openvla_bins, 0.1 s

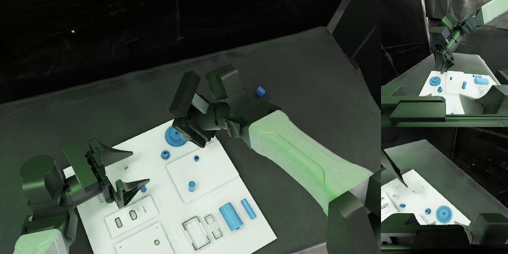R -3 5 770, -69 5 72, 32 -87 38, 48. L -120 92 699, 82 -41 40, 55 74 -38, 73. Camera 772, 1 -43 -90

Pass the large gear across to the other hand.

124 129 133 127 128 125 164 128 128 128 128 128 128 255
